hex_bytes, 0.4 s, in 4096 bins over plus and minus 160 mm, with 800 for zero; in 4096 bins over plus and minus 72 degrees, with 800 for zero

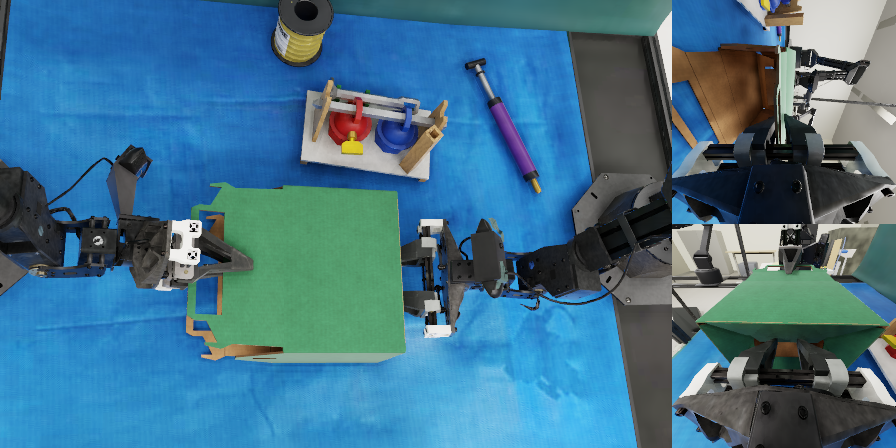R 230 825 193, -98 22 -3, -3 0 100, 29. L 47 763 192, 98 21 4, 21 -98 1, 2. Camera 892, 20 93 30, 98 -21 0

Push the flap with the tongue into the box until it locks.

7768076AC8067DB7F27BE800800800800800800FFF
